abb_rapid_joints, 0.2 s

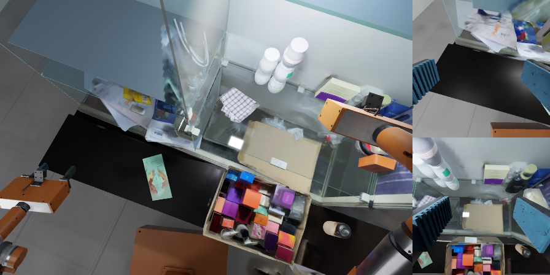R joints 149 -82 -83 -73 -3 97 2, 698 -421 576, 57 -14 -81, -24 -97 0, 67. L joints -81 -88 103 -100 14 45 -20, 530 386 276, 74 1 -67, 1 -100 0, 88. Torso joints 457. Base. Camera 477 -123 1069, 26 3 -97, 10 -100 0
T_ROB_R: MoveAbsJ [149.3,-82.0,-83.3,-73.3,-3.4,97.1,1.8], vmax, fine, tool0;
T_ROB_R: g_MoveTo 67.0;
T_ROB_L: MoveAbsJ [-81.3,-87.7,103.1,-100.2,14.1,45.3,-19.5], vmax, fine, tool0;
T_ROB_L: g_MoveTo 88.0;
Set_torso [457.0];
Set_base [0.0,0.0,0.0];

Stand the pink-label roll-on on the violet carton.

T_ROB_R: g_MoveTo 66.2;
Set_base [9.6,0.1,1.0];
